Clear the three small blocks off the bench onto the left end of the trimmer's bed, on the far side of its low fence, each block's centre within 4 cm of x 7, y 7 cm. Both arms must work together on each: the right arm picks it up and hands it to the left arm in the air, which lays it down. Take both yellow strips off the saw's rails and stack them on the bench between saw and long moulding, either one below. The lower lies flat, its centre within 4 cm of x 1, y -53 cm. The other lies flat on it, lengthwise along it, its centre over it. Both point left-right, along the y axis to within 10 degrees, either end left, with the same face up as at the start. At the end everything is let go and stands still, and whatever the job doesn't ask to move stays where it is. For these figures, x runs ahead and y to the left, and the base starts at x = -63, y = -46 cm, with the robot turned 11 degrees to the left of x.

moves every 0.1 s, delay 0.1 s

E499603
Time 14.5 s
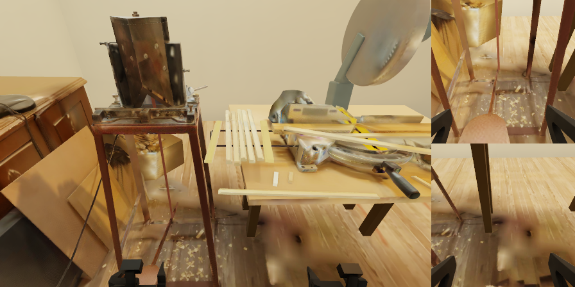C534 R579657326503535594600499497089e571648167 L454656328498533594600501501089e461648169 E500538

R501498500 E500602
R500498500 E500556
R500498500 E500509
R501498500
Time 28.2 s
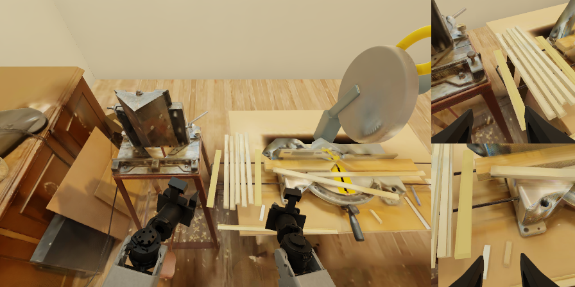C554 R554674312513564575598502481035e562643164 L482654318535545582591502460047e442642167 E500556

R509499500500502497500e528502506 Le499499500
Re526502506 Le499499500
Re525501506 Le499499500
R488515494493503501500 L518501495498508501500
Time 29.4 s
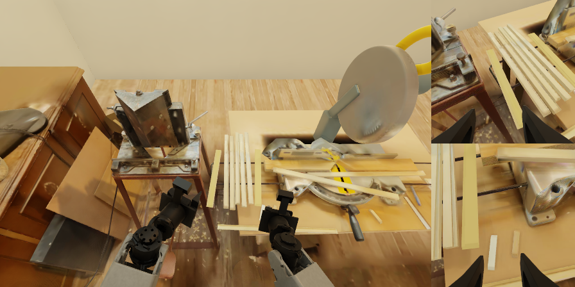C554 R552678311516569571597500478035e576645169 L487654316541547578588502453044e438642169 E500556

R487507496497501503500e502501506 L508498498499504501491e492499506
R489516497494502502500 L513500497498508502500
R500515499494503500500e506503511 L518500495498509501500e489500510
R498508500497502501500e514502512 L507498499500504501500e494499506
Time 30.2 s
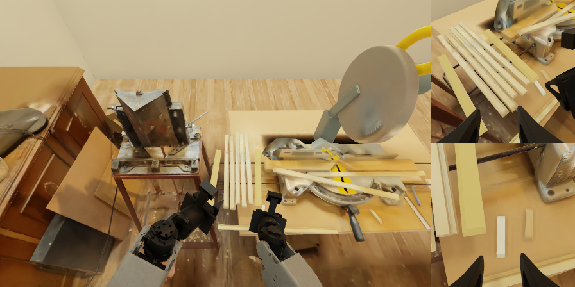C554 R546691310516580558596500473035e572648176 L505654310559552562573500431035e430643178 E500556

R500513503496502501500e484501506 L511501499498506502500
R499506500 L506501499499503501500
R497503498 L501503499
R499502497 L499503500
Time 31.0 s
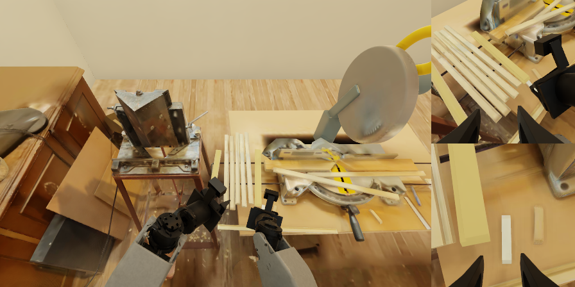C554 R545696312516583554596501471035e566649178 L509654311562554557567500426035e427644184 E500556

hold
hold
hold
hold
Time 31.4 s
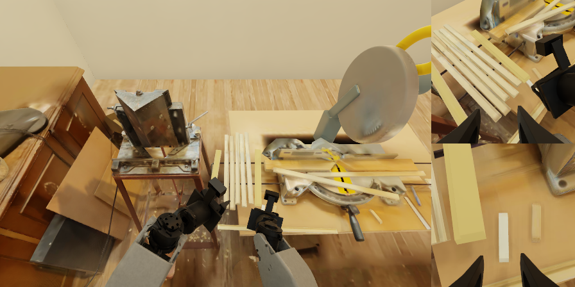C554 R545696311516583554596500471035e567649178 L509655311562554557567500426035e427644184 E500556

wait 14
R500501501
R501504502
R501504502
R502505502
R501506502499499500500
R502505502
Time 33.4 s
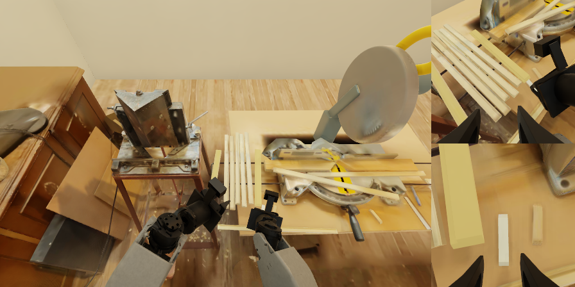C554 R546698312517583553596500471035e567649179 L509655311562554557567500426035e427644184 E500556

R502504503e491498499
R502505502e488498498
R501505500
R495506499
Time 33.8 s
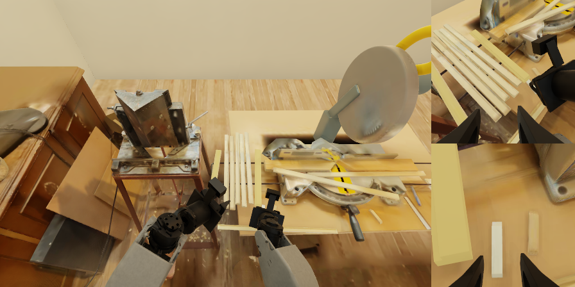C554 R548700314517583554596499471035e566649180 L509655310562554557567500426035e427644184 E500556

R498507499
R498506498
R498504498
R498503499
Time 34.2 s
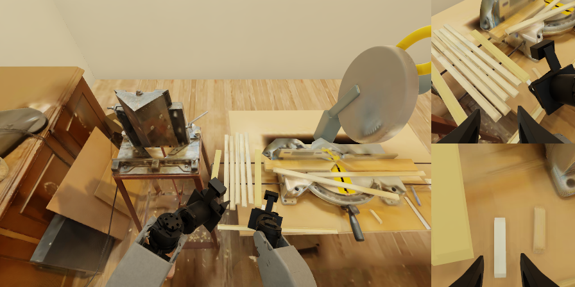C554 R547703313517583553596499471035e565649180 L509655310562554557567500426035e427644184 E500556

R499504499
R499505499
R499504499
R499504500
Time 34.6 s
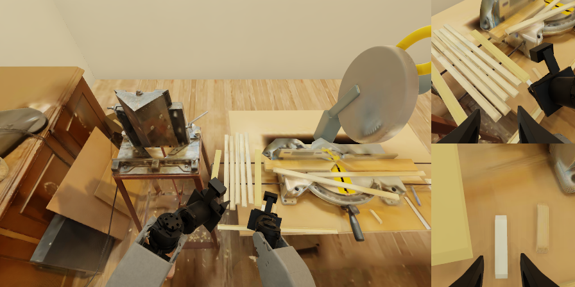C554 R547704313516583553596500471035e565649180 L509655310562554557567500426035e427644184 E500556

R500503500
R500504500
R500504500
R500500500
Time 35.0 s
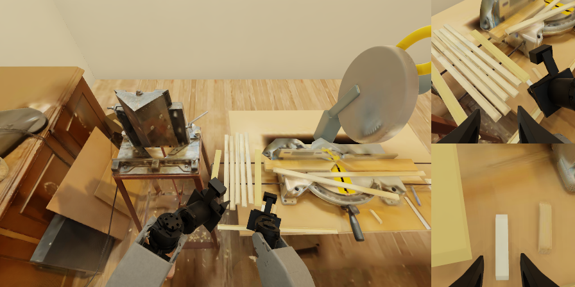C554 R546705313516583553596500471035e566649180 L509655310562554557567500426035e427644184 E500556

hold
hold
hold
R500500500500500500464
R500500500500500500464
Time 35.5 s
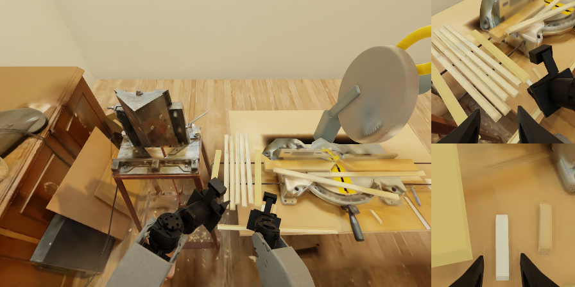C554 R546705313516583553596500471028e566649180 L509655310562554557567500426035e427644184 E500556

R501500499500501499479
R501500499500500500489
R501500499500500500489
R500500499500500500489
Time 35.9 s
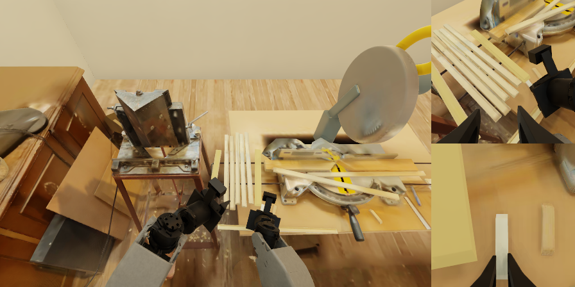C554 R546705314516583554596500471011e566649180 L509655310562554557567500426035e427644184 E500556

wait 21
R500496497 L500498500500501500500
R500493494 L501499500
R500493495e506498497 Le497499503
R500486492 L502499500500503501500
R500486495e506498496 L502498500500503500500e495499507
R499480493 L502498502500504501500
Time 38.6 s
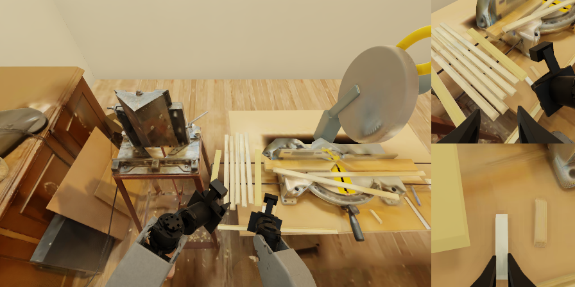C554 R547703311517583553596500471011e568649178 L509656310563555555565500424035e426644185 E500556

R498487494e507498496 L502499502e497499507
R498477493 L503497503500504501500
R499480497e509498499 L502498501e495499508
R499470496 L503499502500504501500
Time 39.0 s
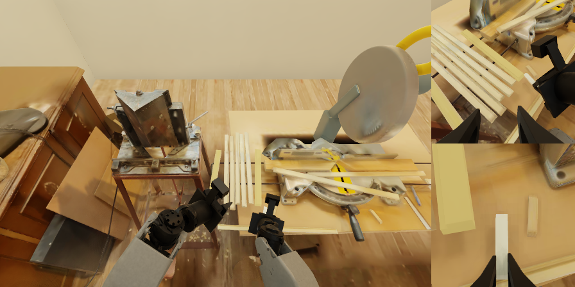C554 R547697309516583553596499471011e570648177 L510655310565556552562500421035e424644188 E500556

R498466498501495500490 L505500501500506501500
R498460501502492501490 L506499502500507502500
R498468502502488501490e510497497 L504498504500507502500
R499476502502485501490e522497499 L505498503500507502500
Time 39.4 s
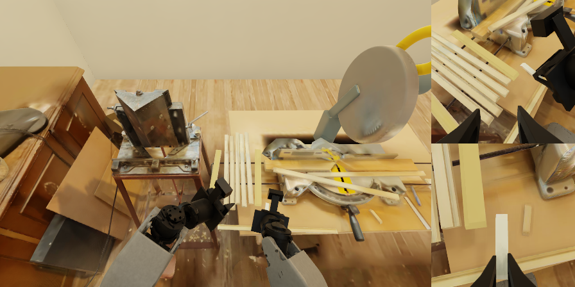C554 R546685308512583555598500480011e574648176 L513656309568557546555500417035e421644193 E500556

R500482501502483500490 L505499503500507502500
R501484501502480500490 L505499502500507502500
R502483503503479499490 L505498503500507502500
R502480505504479500490e575487528 L505498504500507502500
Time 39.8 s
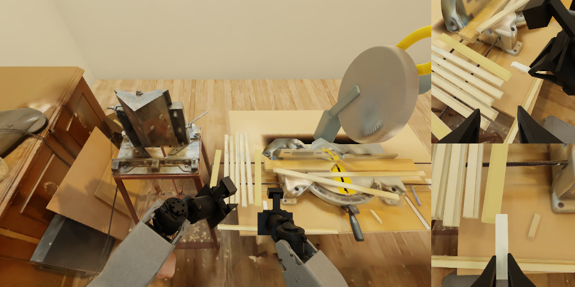C554 R545681308497582557600501504011e588647177 L515656309571559538546500411035e417643200 E500556

R500480505504479500490e582481535 L505498504500507502500
R499480504503476500490e588474542 L504498504500506502500
R500478505504473500490e594466550 L504499503500506502500
R501476505504471500490e598456557 L505499503500507502500
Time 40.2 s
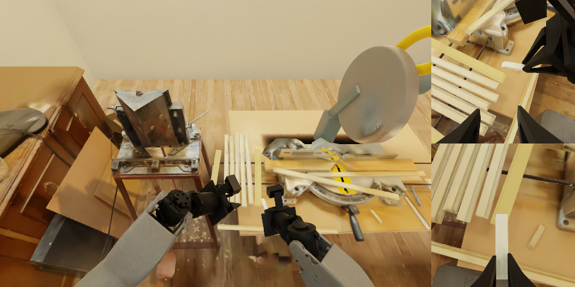C554 R545677308484581557597502524011e609643185 L518657309573561530538500407035e415642207 E500556

R501475505504469500490e600447563 L505499504500507502500
R501475504504466500490e599438568 L504498505501507502500
R503475504505464501490e596431570 L504497504501507502500
R504475504505463502490e591425570 L504498503500507502500
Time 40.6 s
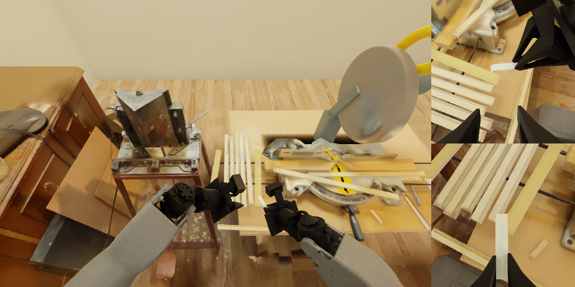C554 R543673310471578555589502545011e628635197 L520657309575563522528500404035e413642214 E500556

R506477503505462502490e583423567 L505498504500507502500
R507479503505461503490e574423563 L505498504500506502500
R509481503505460503490e563427557 L505498504500506502500
R512483505505461503490e552434551 L505498504500507502500
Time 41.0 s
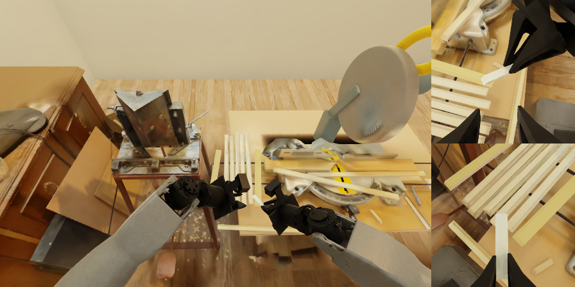C554 R540669309453575547573504568011e645622210 L523658309575565514519499402035e412640221 E500556

R513484506505463503490e539444543 L504499504501507502500
R511485505504465504490e528455536 L504498505501507502500
R509485506504467504490e518467531 L504498503500506502500
R507486507504471504490e510478526 L504497504500505502500
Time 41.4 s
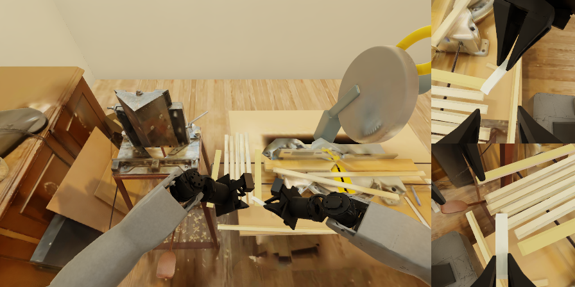C554 R541666309434570528543504590011e655609222 L525658309574567506509499400035e412639228 E500556

R504487508505475504490e503488523 L502497504501504501500
R500489509504480504490 L501498503
R497491505503484504490 L500498502
R495492502502486503490
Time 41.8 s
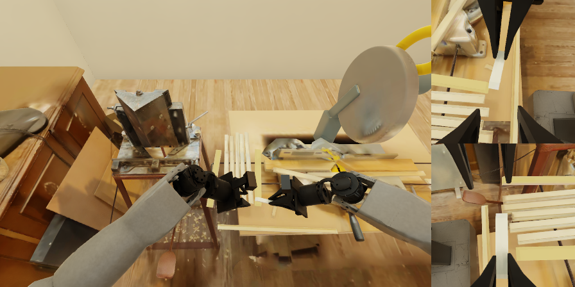C554 R544663311425566507510501599011e658604230 L526658310574568503505499400035e412639232 E500556

R494492502502489503490
R493493503501493503490
R494495501501497502490
R494497498
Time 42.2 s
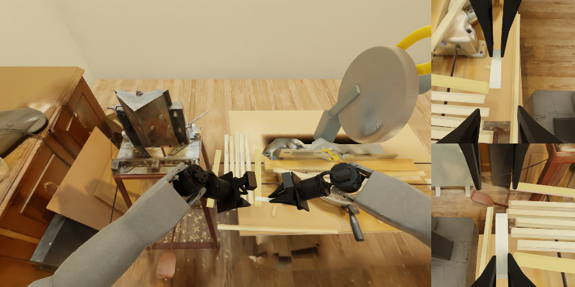C554 R544662312423564498498500600011e656604234 L526658310574568503504499400035e412639232 E500556

R495497497
R495497498
R496497498
R496498498
R497498499
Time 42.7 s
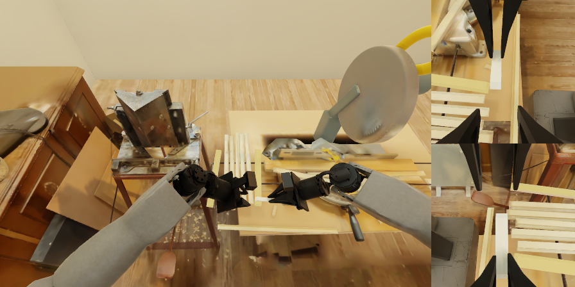C554 R543662312423563498497500600011e656604234 L526658310574568503504500400035e412638232 E500556

R498498499
R499498499
hold
hold
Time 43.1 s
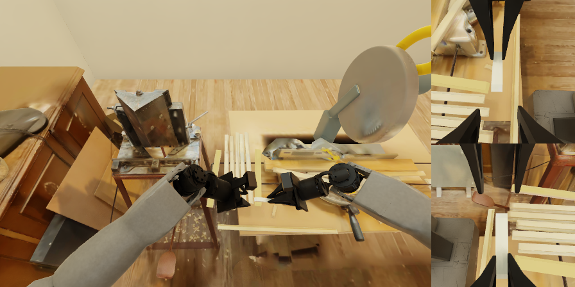C554 R543662312422563498497500600011e656604234 L526658310574568503504499400035e412639232 E500556

hold
L503500501
L507501501
L512502502
L515502501500501499500
L514500501
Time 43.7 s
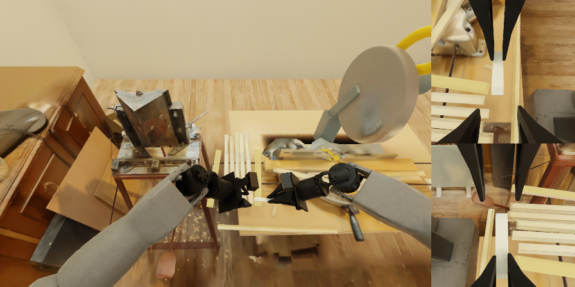C554 R542662312422563498497500600011e656604234 L528660310573568502504499400035e413639233 E500556

L510500502
L509499502
L509500502
L509499501
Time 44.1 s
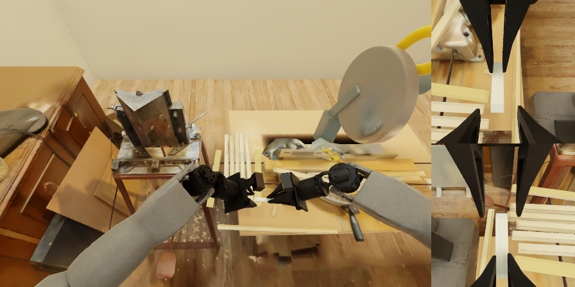C554 R542662312422563498497500600011e656604234 L532661311573568502503499400035e416640234 E500556

L506499501
L506499501
L507500501
L505499501500500500464
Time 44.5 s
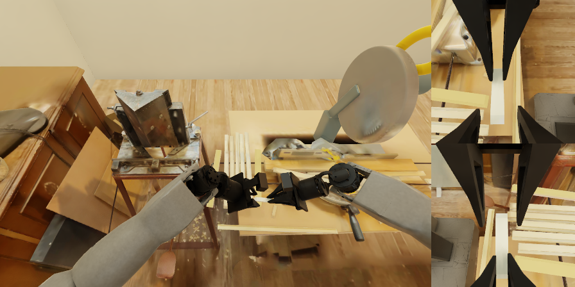C554 R542662312422563498497500600011e656604234 L534661311573568502503500400035e418641235 E500556

L503498500500500500464
L501498501500500500480
L501498500500500500490
L501499500500500500490
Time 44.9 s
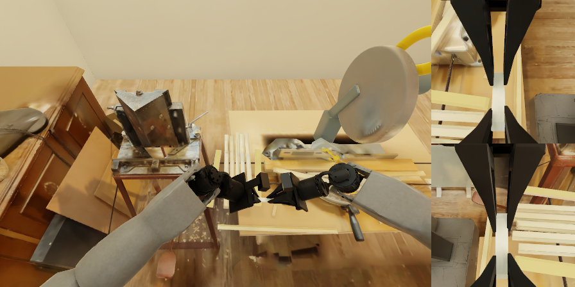C554 R542662312422563498497500600011e656604234 L535661311573568502503500400011e419641235 E500556

L501499500500500500490
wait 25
R500499500500500500517
R500499500500500500517
R500499500500500500515
L499498501
L499498501
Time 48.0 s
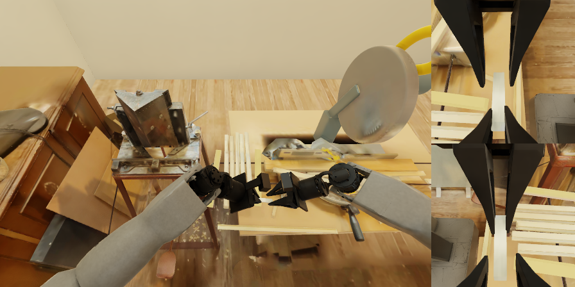C554 R542662312422563498497499600027e656604234 L536661311573568502502500400011e419641235 E500556

L499498501
hold
R504500501 L495498500
R508501501 L492497500
R519504500499502499500 L482495502
R530507500499505498500 L472494502
R546513500498509497500 L458494505
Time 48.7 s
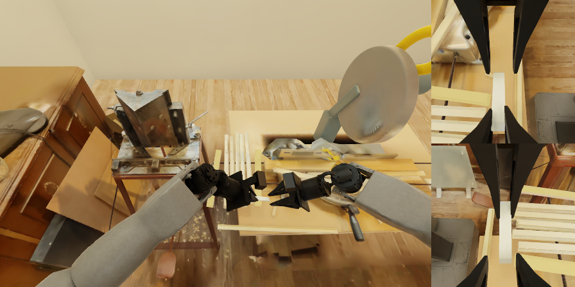C554 R545662312422563499498499600027e658602232 L532660312574568502503500400011e416640235 E500556

R554515499498512496500 L451496506
R561517497497515495500 L445497508
R564517495497517495500 L443497509
R565517495497517495500 L442498508
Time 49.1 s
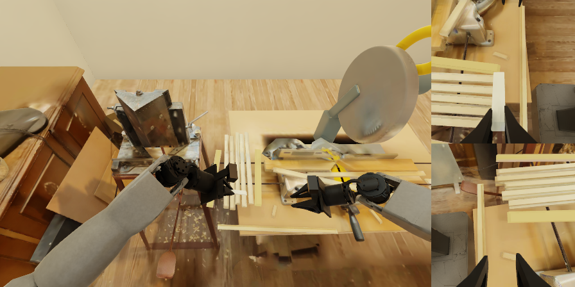C554 R565667312425565511516501599027e665592224 L512657316574567502503500400011e404634232 E500556

R564517494496517495500 L442499508
R563516495496517495500 L442499509
R563515496497517495500 L442500509
R564515496497517495504 L442499510
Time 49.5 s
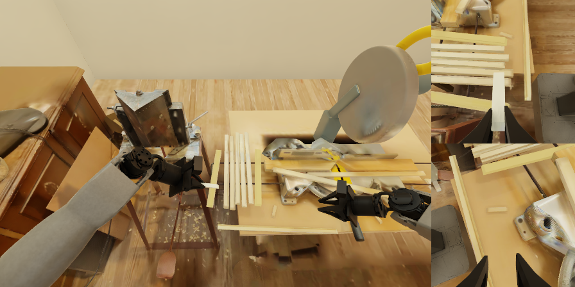C554 R589673311434570526540504591027e671578216 L490655321574567502502501400011e392625228 E500556

R563515495497517495504 L443500509
R563515495497517495500 L442500508
R562516494496517495500 L442501507
R562515495496517495500 L441502506
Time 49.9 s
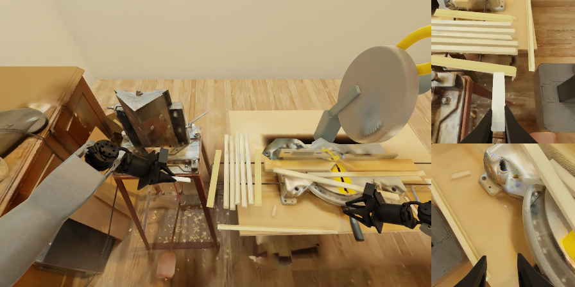C554 R614679311446574539562504578030e674567213 L468653325574567502502501400011e382616225 E500556

R562514496497517495500 L441502505499500501490
R562514496498517495500 L442502506
R562515495497517495500 L443502508499501501490
R555517495497515496500 L446501514
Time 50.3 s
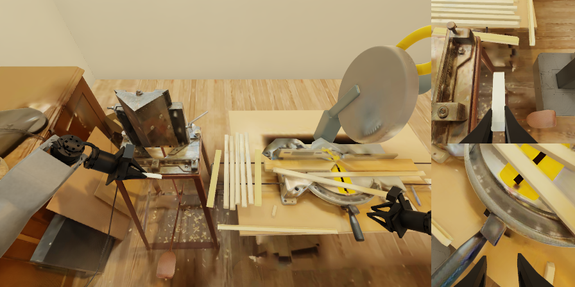C554 R638685310461579548580502560030e675562211 L445653328574568501501500400011e376609224 E500556

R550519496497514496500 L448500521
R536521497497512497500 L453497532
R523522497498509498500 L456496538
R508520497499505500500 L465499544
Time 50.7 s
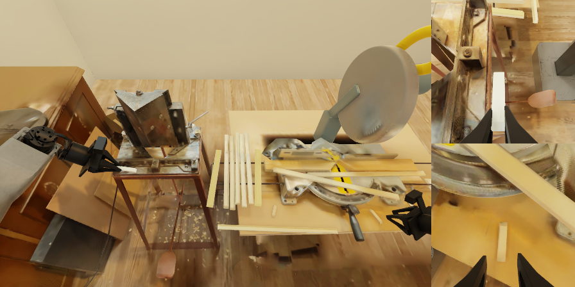C554 R657691309476582551590499544030e675563211 L423654336573568499500499400011e376606229 E500556

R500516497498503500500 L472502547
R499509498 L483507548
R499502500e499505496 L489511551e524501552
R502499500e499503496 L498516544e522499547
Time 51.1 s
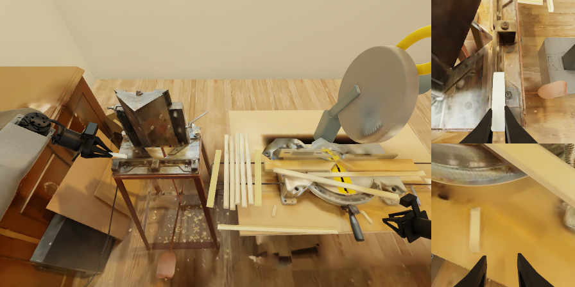C554 R657697308477583551591500541030e674568211 L413657351573568500501499400011e382609243 E500556

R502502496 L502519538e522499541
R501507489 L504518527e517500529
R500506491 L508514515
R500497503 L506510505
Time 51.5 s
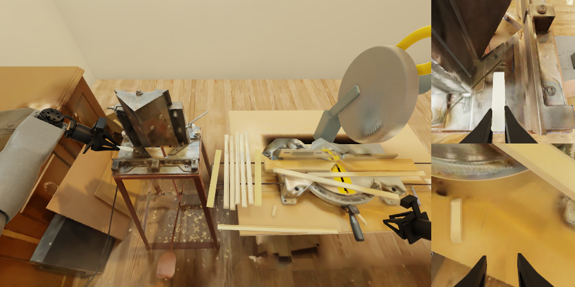C554 R657698306477584550591501541030e674568210 L415665362573568500501500400011e389610256 E500556

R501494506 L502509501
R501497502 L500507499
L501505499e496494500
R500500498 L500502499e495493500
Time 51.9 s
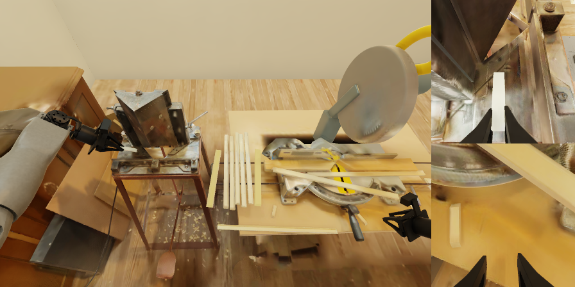C554 R657697309477583551591500541030e674569210 L416668363574568500501500400011e390611257 E500556

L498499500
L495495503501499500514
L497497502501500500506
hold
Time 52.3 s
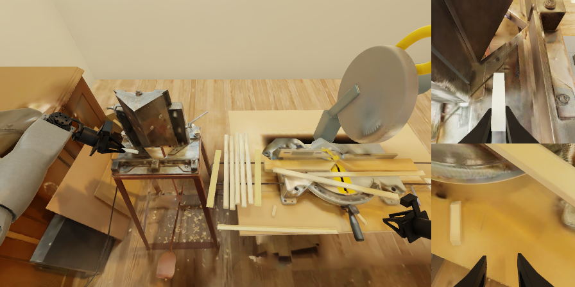C554 R657697308477583551591500541030e674569210 L417669362574568500501500400016e390610257 E500556

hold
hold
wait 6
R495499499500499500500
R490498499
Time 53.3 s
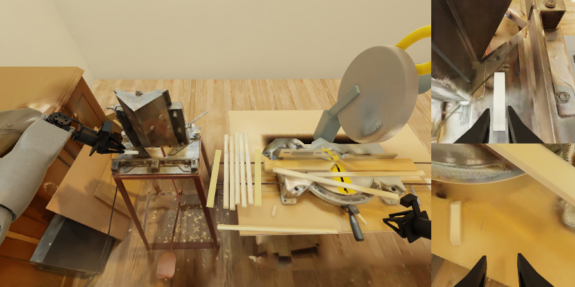C554 R657697308477583550591500541030e674569210 L416669362574568500500500400017e390610257 E500556

R480497498501497500500
R470497496501496501500
R469498495500496501500
R472499495500496500500
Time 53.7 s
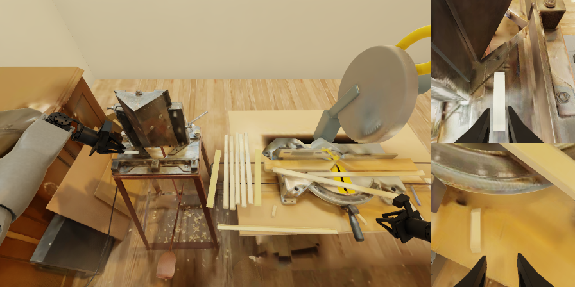C554 R649696308475582551590500544030e674569210 L416669362574568500500500400017e390610257 E500556

R481502496
R488503497500498501500
R494503498
R498502498
